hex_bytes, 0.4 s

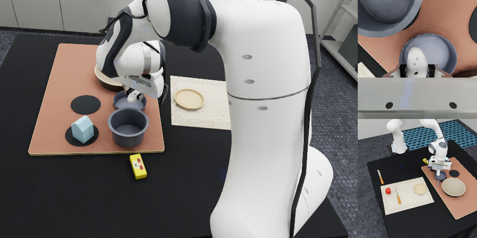R -64 631 755, 0 100 0, -90 0 45, 34. Camera 727, 10 69 72, 99 -15 0

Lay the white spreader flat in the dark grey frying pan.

8078C3A868027FD727FFF
